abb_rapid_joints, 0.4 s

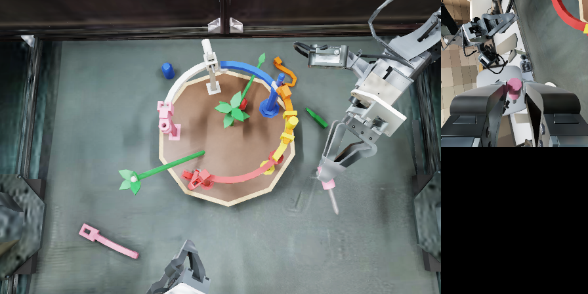R joints -48 -6 27 67 87 -25, 67 -129 265, -69 60 -40, 33 -23 -92, 14. L joints -27 15 3 41 86 -1, -45 67 181, 66 -16 -74, 58 -52 63, 30. Camera 2 5 718, 22 1 -98, -1 -100 -1
T_ROB_R: MoveAbsJ [-47.9,-6.2,27.2,66.9,87.0,-24.7], vmax, fine, tool0;
T_ROB_R: g_MoveTo 13.8;
T_ROB_L: MoveAbsJ [-27.1,15.4,2.9,40.7,85.8,-1.0], vmax, fine, tool0;
T_ROB_L: g_MoveTo 30.0;

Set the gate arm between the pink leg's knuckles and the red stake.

T_ROB_R: g_MoveTo 0.0;
T_ROB_L: MoveAbsJ [-22.2,13.6,8.1,23.0,85.3,1.9], vmax, fine, tool0;
